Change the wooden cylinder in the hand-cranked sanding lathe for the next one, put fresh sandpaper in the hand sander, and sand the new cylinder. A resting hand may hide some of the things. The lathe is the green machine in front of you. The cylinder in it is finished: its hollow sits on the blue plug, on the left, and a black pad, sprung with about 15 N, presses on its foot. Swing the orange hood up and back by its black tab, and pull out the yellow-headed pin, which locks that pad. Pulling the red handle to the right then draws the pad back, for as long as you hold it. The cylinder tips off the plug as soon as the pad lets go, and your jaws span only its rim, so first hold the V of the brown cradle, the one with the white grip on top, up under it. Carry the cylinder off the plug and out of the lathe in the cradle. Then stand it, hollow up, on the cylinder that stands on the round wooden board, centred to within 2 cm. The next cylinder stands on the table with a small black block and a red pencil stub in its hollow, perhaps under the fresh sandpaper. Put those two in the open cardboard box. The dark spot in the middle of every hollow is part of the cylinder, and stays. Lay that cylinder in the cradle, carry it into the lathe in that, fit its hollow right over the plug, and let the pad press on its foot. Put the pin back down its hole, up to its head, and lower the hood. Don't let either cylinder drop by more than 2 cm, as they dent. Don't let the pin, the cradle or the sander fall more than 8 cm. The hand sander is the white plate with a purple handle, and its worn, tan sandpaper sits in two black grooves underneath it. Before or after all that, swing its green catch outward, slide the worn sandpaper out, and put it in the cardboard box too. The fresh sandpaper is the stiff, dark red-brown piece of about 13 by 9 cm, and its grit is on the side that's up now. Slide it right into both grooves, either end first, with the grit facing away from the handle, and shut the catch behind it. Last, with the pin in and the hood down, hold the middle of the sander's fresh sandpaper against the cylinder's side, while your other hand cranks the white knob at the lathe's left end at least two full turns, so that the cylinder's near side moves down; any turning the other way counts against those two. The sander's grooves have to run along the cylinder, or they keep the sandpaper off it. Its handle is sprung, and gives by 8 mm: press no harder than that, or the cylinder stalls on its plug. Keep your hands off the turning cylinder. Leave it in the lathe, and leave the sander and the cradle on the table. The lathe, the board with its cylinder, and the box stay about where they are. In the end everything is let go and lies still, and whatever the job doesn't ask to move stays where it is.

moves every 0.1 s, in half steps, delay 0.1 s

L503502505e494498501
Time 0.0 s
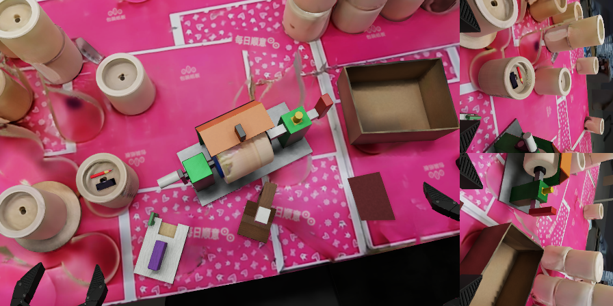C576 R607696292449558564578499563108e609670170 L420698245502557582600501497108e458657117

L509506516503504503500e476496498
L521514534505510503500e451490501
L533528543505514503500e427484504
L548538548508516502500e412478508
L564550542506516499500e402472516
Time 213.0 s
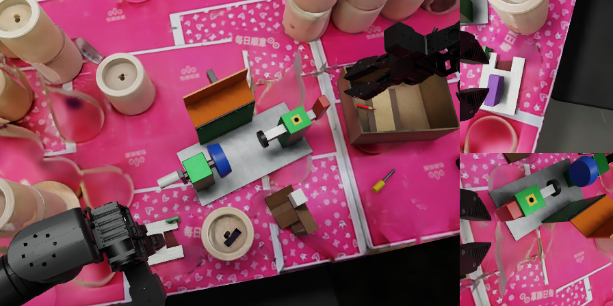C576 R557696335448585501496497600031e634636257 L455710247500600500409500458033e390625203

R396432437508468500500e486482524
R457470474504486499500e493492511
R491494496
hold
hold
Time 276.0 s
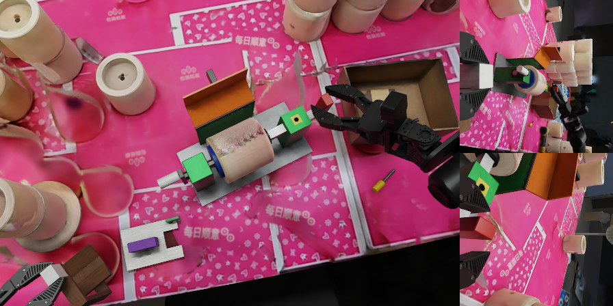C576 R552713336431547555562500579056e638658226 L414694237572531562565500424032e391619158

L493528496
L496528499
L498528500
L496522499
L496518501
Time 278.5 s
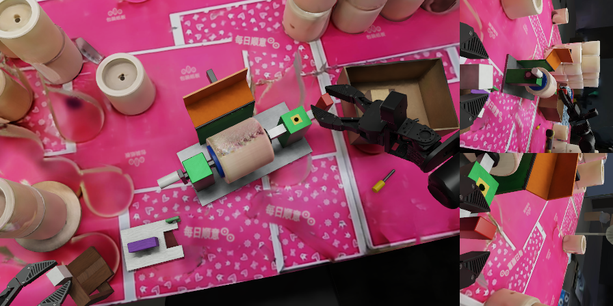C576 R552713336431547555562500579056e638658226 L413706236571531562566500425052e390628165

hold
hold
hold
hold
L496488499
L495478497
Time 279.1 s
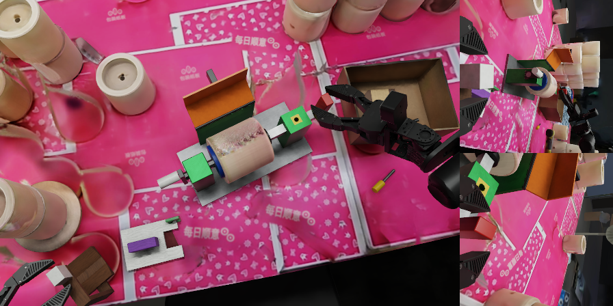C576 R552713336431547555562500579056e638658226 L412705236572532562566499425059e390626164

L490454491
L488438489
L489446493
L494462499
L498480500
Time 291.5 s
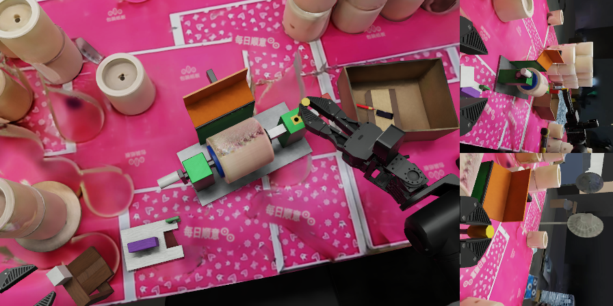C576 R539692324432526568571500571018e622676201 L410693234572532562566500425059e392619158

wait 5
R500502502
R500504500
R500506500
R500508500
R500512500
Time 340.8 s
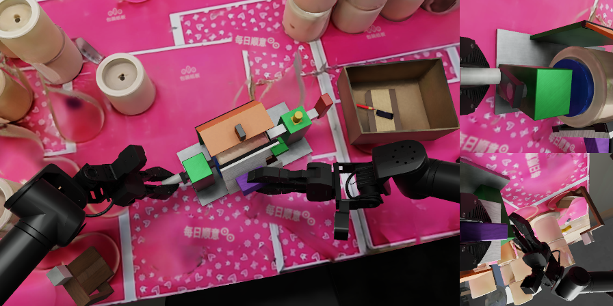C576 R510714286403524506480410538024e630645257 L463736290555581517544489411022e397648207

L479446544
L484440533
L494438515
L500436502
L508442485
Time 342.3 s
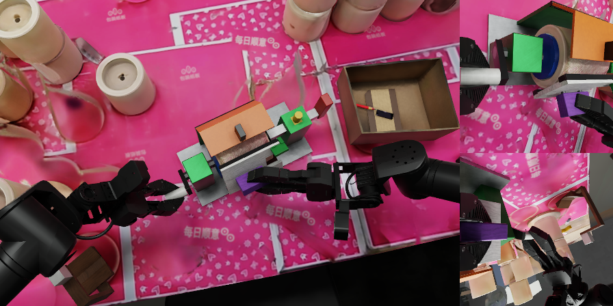C576 R510714286403524506480410538024e630645257 L470722277555581520545492411022e392640198

L504554491
L497554503
L492554515
L485544529
L482534535
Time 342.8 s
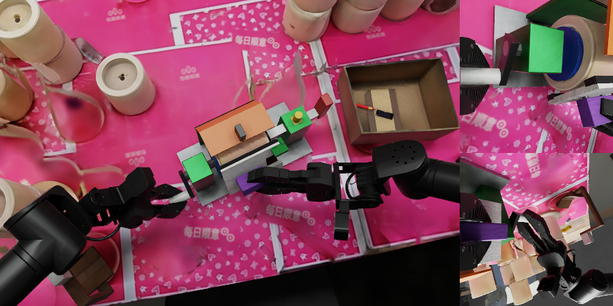C576 R510714286403524506480410538024e630645257 L468734279555581519544491411022e394645200

L488520526
L488510526
L485506527
L485504529
L488502526
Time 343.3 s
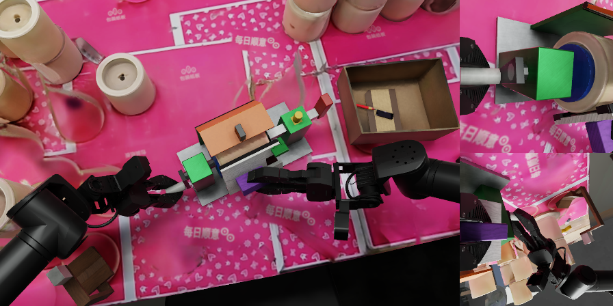C576 R510714286403524506480410538024e630645257 L466737284555581519544491411022e396647204

L492500519
L492498517
L492496517
L492496519
L492494519
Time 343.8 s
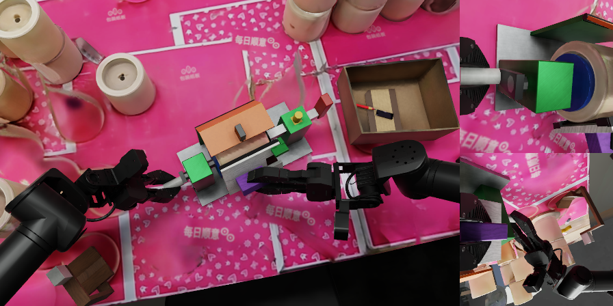C576 R510714286403524506480410538024e630645257 L464737287556581518544490411022e396648206

L492494519
L492494517
L492494515
L492494515
L495494513
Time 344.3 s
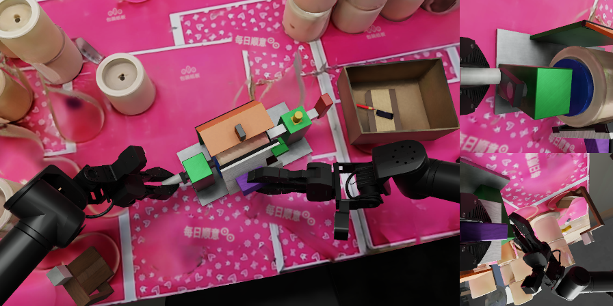C576 R510714286403524506480410538024e630645257 L463737289555581518544490411022e397648207

L495494511
L496496509
L496496509
L496496509
L496496509
L496496509
L496496507
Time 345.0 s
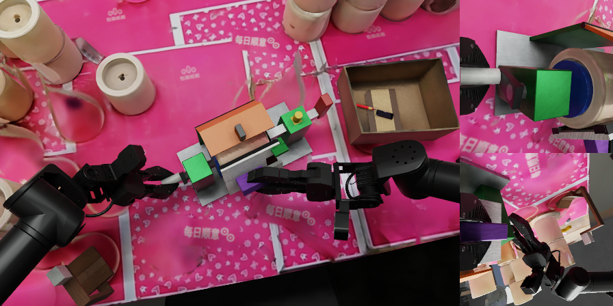C576 R510714286403524506480410538024e630645257 L463737289555581519544491411022e397648207

L499498506
L499498504
L499498504
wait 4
L500500502500500500529
L500500502500500500529
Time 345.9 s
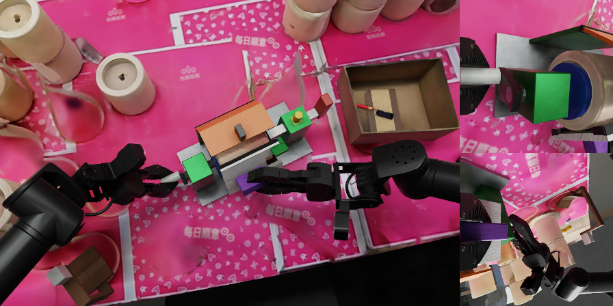C576 R510714286403524506480410538024e630645257 L463736290555581519544491411023e397648207

L500498500500500500526
L503500497498500500511
L505500495
L505500495
L505498495
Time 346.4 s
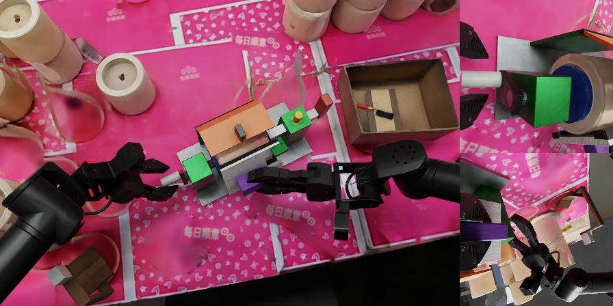C576 R510714286403524506480410538024e630645257 L462736291554582520545492411049e397647207

L505498495
L499488494
L494478490
L482450488
L477428484
L478414491
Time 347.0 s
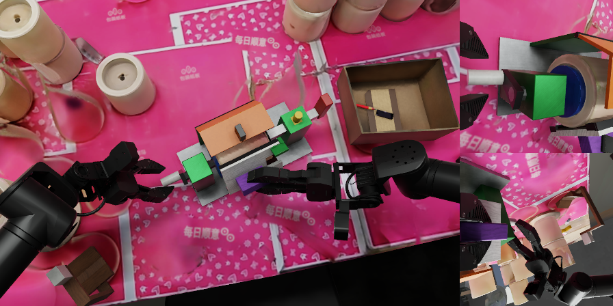C576 R510714286403524506480410538024e630645257 L459730289554582519545491411049e395644205

L486412491
L494434492
L497456495
L502482492
L503494495
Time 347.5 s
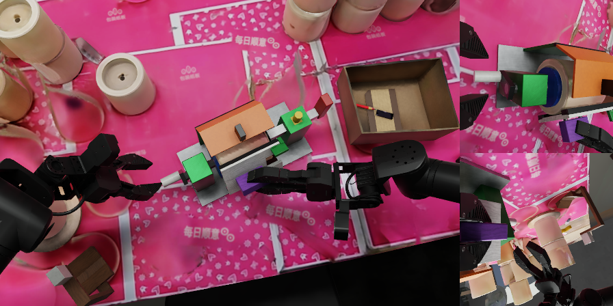C576 R510714286403524506480410538024e630645257 L455713289554582520545492411049e391637201

L504500493
L504500493
L501502494
L501502494
L501500494
L501500494
L503502495
L503502497
L503500497
L503500495
L503502495
L503502497
L501502496
L503502497
L503502497
L503502497
L503502497
L503502497
L501502496
L501502496
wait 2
R504496493
R508492485
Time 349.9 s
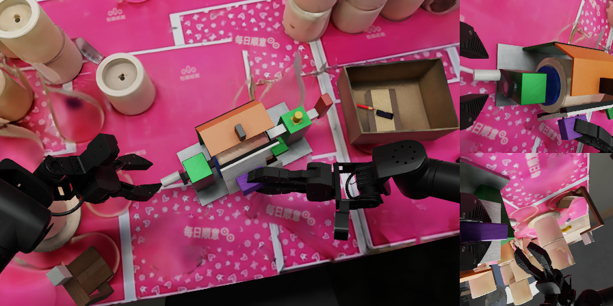C576 R510714285403523506481409538024e630644257 L456713288555582519545491411049e391637201

R512492476498500500490
R513496470494500499490
R513496464493500496490
R510498474493500496490
R508504473485500494490
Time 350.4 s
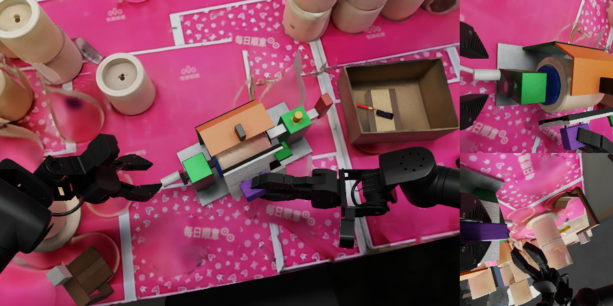C576 R513712281403525507480411541024e634642254 L456714288555582519545491411049e391637201

R510512467478500491490
R508510465479500491490
R508512467478500491490
R508516467474502490490
R507514471478502491490
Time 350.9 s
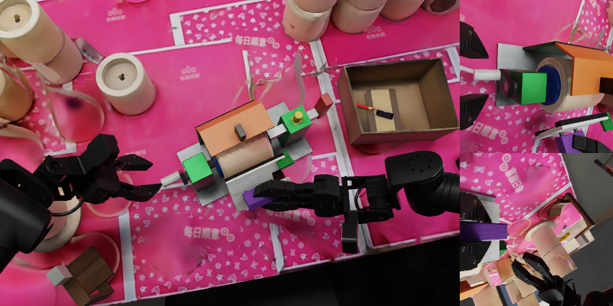C576 R514714276406533503474421556024e635640253 L456714288555582519545491411049e391637201

R505516470476500490490
R505518468472500489490
R504514472478500491490
R505516477478500491490
R505520477474502490490
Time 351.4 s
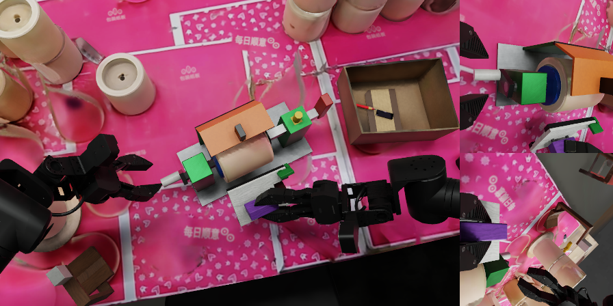C576 R516719270410543496468439573024e636640252 L456714288555582519545491411049e391637201

R505518481479502491490
R501518480478500491490
R501522478472500489490
R500520484478500491490
R501524486479500491490
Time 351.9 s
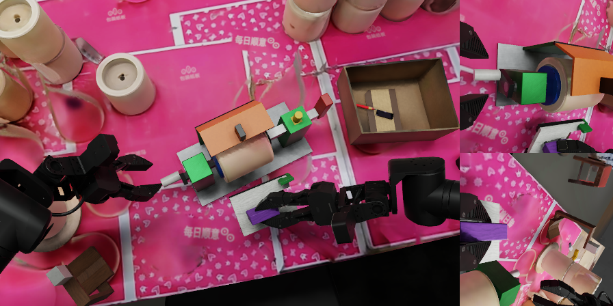C576 R516724267413549489465457584024e635640253 L456714288555582519545491411049e391637201

R501526486476500490490
R501526488478500491490
R500524490478502491490
R500526490476502490490
R500526490478500491490
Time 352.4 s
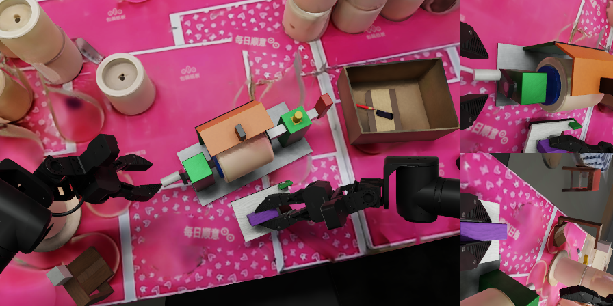C576 R517730266418553480464479591024e633642255 L456714288555582519545491411049e391637201

R500524490481500492490
R500522492485500494490
R500520490487500495490
R500520490489500495490
R501516488490498498490
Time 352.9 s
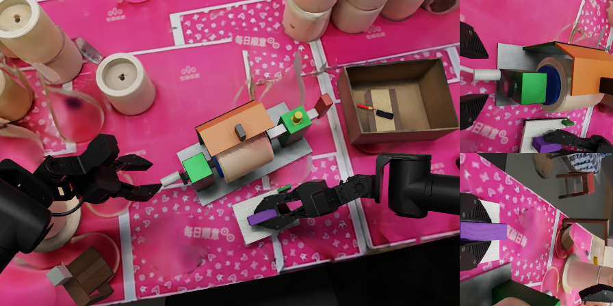C576 R517735265421555474465494593024e630645257 L456714288555582519545491411049e391637201

R500516490492498498490
R500514490
R500512490
R500512490
R498510489
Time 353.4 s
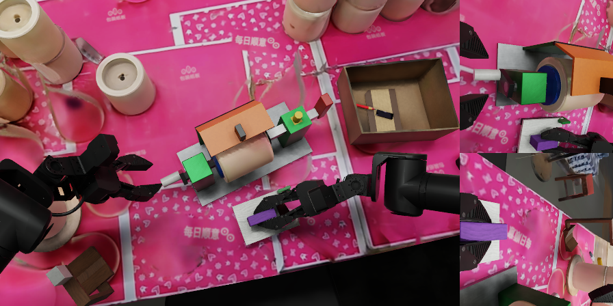C576 R517739265421555472465498594024e628647258 L456714288555582519545491411049e391637201

R498510489496498499490
R500510490
R500510490
R500510490
R500508490
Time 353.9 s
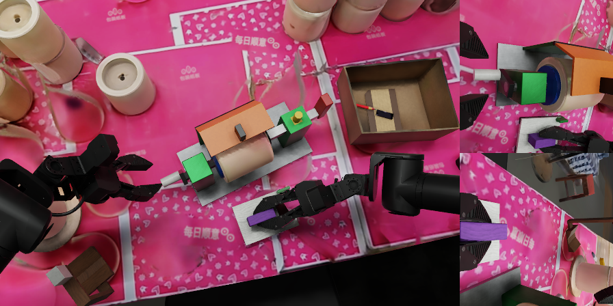C576 R517741265422555471465499594024e627648258 L456714288555582519545491411049e391637201

R500510490
R501510488
R501510488
R500510490
R500506490
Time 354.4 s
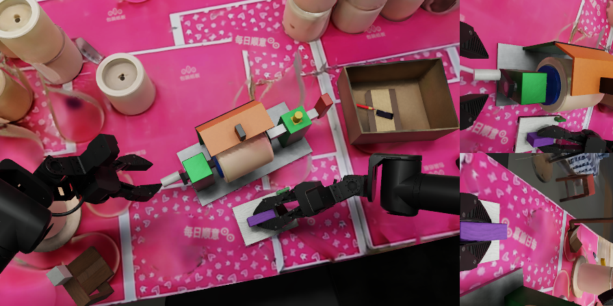C576 R517744265422555471465499594024e626650258 L456714288555582519545491411049e391637201

R500502490
R500502490
R500502490
R500502490
R500502490
R500502490
R502502492
R501502494
R501502496
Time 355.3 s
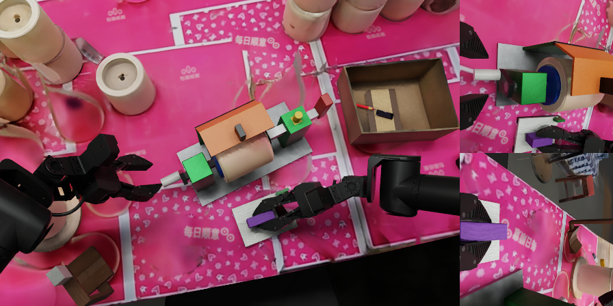C576 R517744265422555471464499593024e626650258 L456714288555582519545491411049e391637201

R501502496
R503502497
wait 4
R502502500498500500532
R502502500498500500532
R500500502500502500529
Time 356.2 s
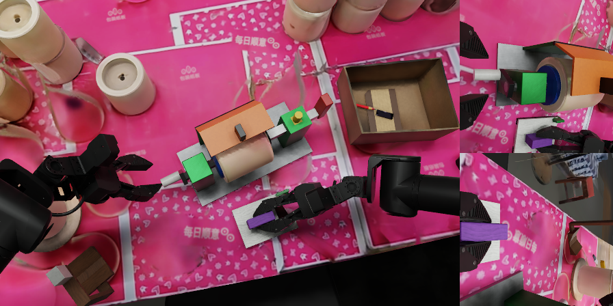C576 R517744264422555470464500593035e626650258 L456714288555582519545491411049e391637201

R496498501500502500512
hold
hold
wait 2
R509484506
R519470508
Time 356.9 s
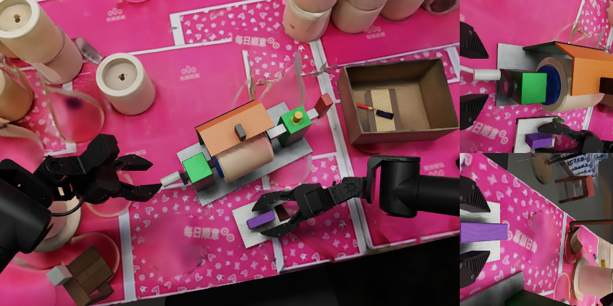C576 R517743264422555470464500593054e628648257 L456714288555582519545491411049e391637201

R533438516
R541410520
R537392525
R530388519
R517414514
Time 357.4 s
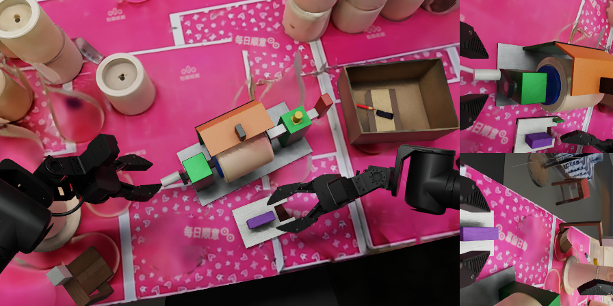C576 R526725266422555470464501593054e636638253 L456714288555582519545491411049e391637201

R512442511
R505472505
R501488504
hold
hold
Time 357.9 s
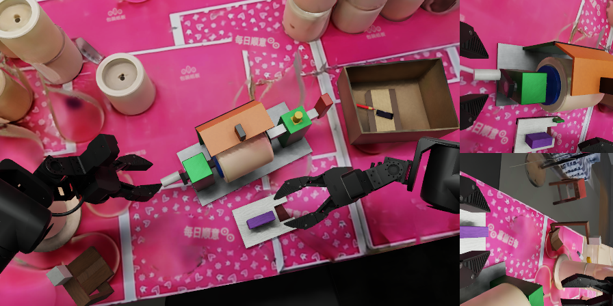C576 R528715268422555470465500594054e640631249 L456714288555582519545491411049e391637201

hold
hold
hold
hold
hold
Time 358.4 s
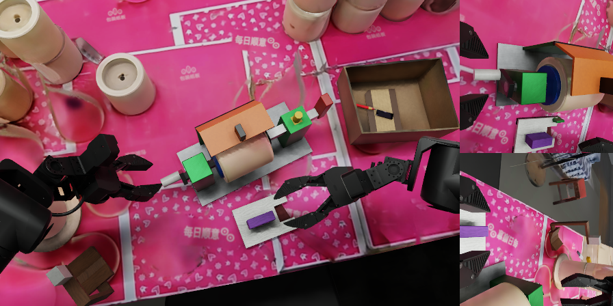C576 R528715268422555470465500594054e640631249 L456714288555582519545491411049e391637201

hold
hold
hold
hold
hold
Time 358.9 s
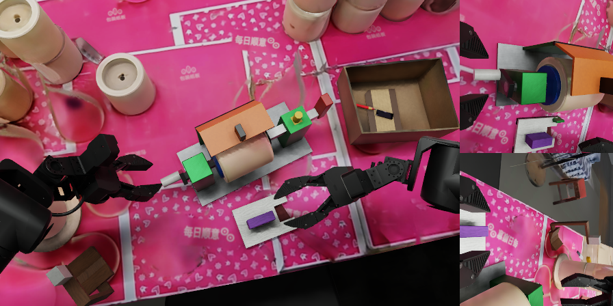C576 R528715268422555470465500594054e641631249 L456714288555582519545491411049e391637201

hold
hold
hold
